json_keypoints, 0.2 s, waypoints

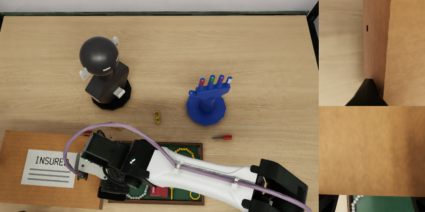R 147 123 103, 3 40 -91, 100 -8 -1, 80. L 179 410 118, 13 -27 -95, -9 -96 26, 0. Camera 6 -1 871, 40 -1 -92, -1 -100 1
{"right": {"points": [143.8, 74.9, 213.2, 97.4, 127.4, 103.8, 196.6, 119.1, 103.1]}, "left": {"points": [163.6, 442.6, 232.4, 178.2, 400.4, 120.6, 180.0, 419.6, 115.4]}}

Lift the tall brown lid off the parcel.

{"right": {"points": [144.5, 111.3, 217.6, 102.0, 178.4, 114.6, 201.9, 169.6, 116.5]}, "left": {"points": [148.8, 445.5, 215.2, 153.0, 384.1, 111.7, 154.4, 402.1, 103.0]}}
